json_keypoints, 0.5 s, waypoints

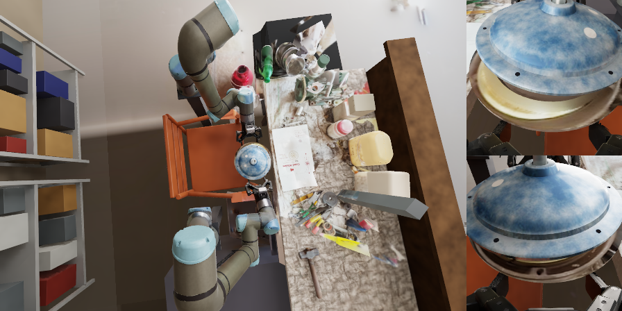R 337 -167 43, -3 75 -66, 100 4 0, 88. L 328 34 41, 3 -70 -71, -100 -5 1, 88. Camera 208 -132 1115, 1 11 -99, 99 -13 0
{"right": {"points": [341.3, -256.6, 122.3, 283.7, -169.0, 42.8, 391.2, -164.7, 42.6]}, "left": {"points": [324.6, 118.0, 126.6, 274.4, 31.0, 41.7, 381.9, 36.1, 41.1]}}

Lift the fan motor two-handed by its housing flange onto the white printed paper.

{"right": {"points": [473.1, -257.5, 137.8, 417.3, -168.1, 59.1, 524.9, -165.8, 59.0]}, "left": {"points": [461.7, 113.7, 145.4, 411.1, 27.0, 60.3, 518.6, 30.1, 61.3]}}
